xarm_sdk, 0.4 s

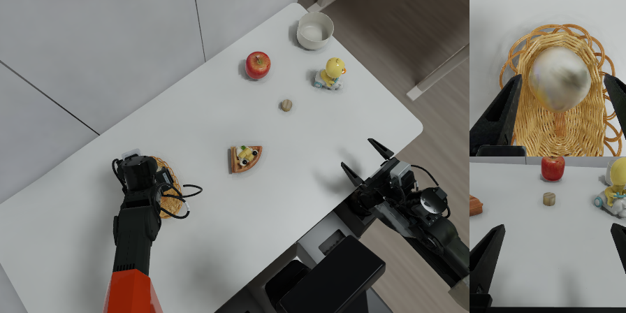R 126 -338 116, 100 -1 -4, -1 -100 4, 92. L 433 110 78, 55 -15 -82, -28 -96 0, 70. Camera 173 33 839, 20 -16 -97, -63 -77 0
right.set_servo_cartesian([126.3, -338.0, 116.2, 131.4, -86.7, 48.0])
right.set_gripper_position(850)
left.set_servo_cartesian([432.8, 109.6, 78.5, -179.7, -34.6, -16.2])
left.set_gripper_position(649)

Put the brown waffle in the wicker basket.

left.set_servo_cartesian([403.3, 57.9, 90.5, -179.9, -35.6, -25.1])
left.set_gripper_position(718)
